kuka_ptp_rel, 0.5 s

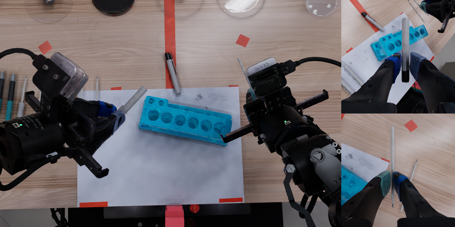R joints -4 36 -34 99 23 -13 -37, 272 -138 71, 60 15 -79, 37 -92 10, 2. L joints 11 -39 6 116 -64 -17 60, 226 75 187, 30 -70 -64, -63 -65 42, 10. Camera 157 8 698, 13 -1 -99, -3 -100 0

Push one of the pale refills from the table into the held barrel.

R: PTP_REL {A1 -1.92, A2 9.31, A3 0.83, A4 5.46, A5 -5.78, A6 12.34, A7 9.79}
R: GRIP(0.0)
L: GRIP(0.0)
